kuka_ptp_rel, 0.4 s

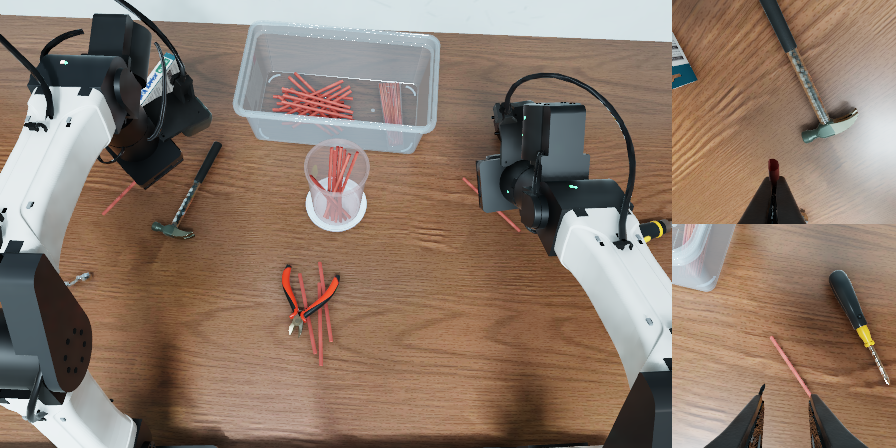R joints 6 88 60 -25 1 -6, 402 -216 150, 61 4 -79, 16 -98 7, 23. L joints -3 106 91 -64 -5 46, 393 263 160, 22 8 -97, -69 -69 -21, 2. Camera 1 -2 858, 40 1 -91, 4 -100 0

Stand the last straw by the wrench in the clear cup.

R: PTP_REL {A1 -12.78, A2 6.90, A3 6.12, A4 -6.88, A5 -12.67, A6 -25.25}
R: GRIP(24.5)
L: PTP_REL {A1 -13.64, A2 0.22, A3 4.97, A4 5.81, A5 -6.65, A6 -29.55}
L: GRIP(0.0)
